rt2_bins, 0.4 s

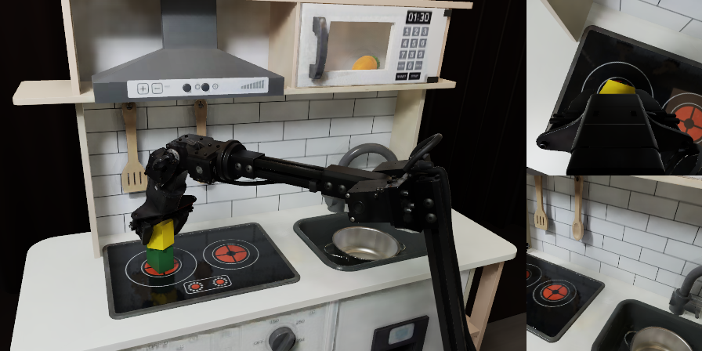R 382 226 70, 43 14 -89, 30 -95 0, 38. Camera -199 332 394, 84 -39 -37, -41 -91 4

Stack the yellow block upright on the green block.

0 129 126 130 126 130 127 0
